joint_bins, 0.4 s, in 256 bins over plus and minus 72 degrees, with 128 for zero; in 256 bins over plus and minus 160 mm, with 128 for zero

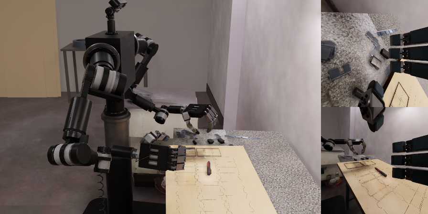R joints 66 -40 -130 -105 99 -75 9, 336 -329 234, 13 96 -24, -76 25 60, 54, tips -112 -60 135, -116 -121 136, -92 -140 136, -68 -159 129. L joints -64 -109 -117 92 -124 -51 -21, 465 177 78, 24 5 -97, 95 22 24, 44, tips -110 63 133, -110 115 133, -85 133 133, -62 152 126. Torso joints 212. Base. Camera 482 -1602 875, -14 93 -34, 99 15 0

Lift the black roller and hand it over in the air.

128 128 128 128 128 128 128 119 128 128 128 128 128 128 128 128 128 128 128 128 135 129 136 123 118 125 141 98 128 128 128 128 128 128 128 128 128 128 128 128 128 128 128 128
